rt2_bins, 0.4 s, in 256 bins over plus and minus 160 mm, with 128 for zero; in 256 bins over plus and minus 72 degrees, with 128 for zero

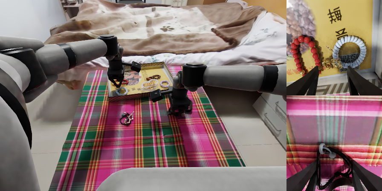R 452 -80 13, -1 0 -100, 100 6 -1, 48. L 594 175 45, 0 0 -100, -100 -1 0, 42. Base. Camera 65 62 489, 70 -1 -71, -1 -100 0

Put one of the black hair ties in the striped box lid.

0 150 131 157 128 123 129 241 94 117 143 127 128 81 152 128 128 128
